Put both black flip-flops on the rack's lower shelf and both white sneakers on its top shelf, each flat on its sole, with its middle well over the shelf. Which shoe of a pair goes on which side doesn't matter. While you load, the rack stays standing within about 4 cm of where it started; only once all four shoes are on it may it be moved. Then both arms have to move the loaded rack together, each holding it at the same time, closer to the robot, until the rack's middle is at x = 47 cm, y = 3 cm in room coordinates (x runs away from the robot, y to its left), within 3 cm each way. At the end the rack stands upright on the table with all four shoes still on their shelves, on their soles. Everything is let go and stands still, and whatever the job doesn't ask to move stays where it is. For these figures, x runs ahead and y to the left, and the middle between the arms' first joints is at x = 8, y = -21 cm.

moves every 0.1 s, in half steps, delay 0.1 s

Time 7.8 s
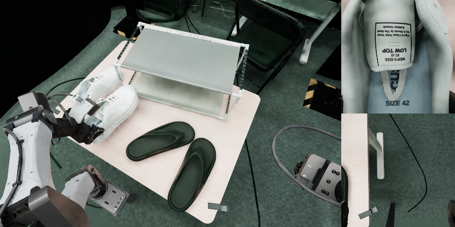C562 R581597266521589539587501451098 L435648321535583543578499438078

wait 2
L513480493500512500490
L528458487500522500490
L550430477500536500490
L568416469498548499490
L586408458495552495490
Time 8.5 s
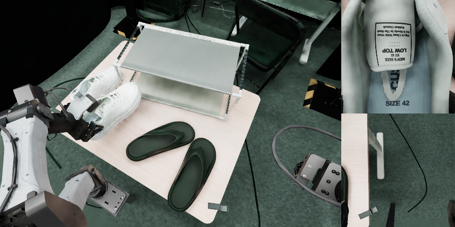C562 R581597266521589539587501451098 L440635321540583539566504425078

L594406454492552494490
L601408460490546492490
L603410468489538490490
L606418488489520490490
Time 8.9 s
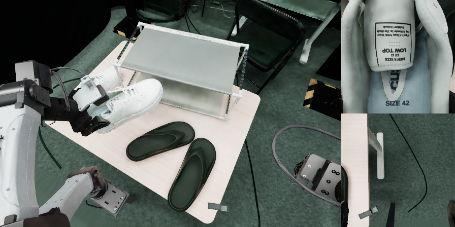C562 R581597266521589539587501451098 L457617317551581528541506409078

L604426505487504491490
L591448525486486495490
L568466543488472501490
L554480559493462506490
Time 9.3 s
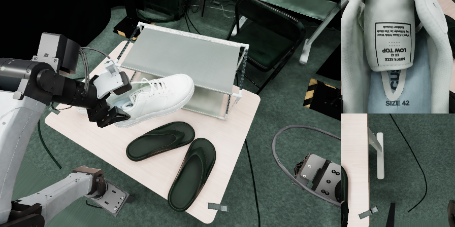C562 R581597266521589539587501451098 L474608317557580519533498406078

L529488559500464508490
L533486566504462509490
L539484575508460508490
L552482586511456510490
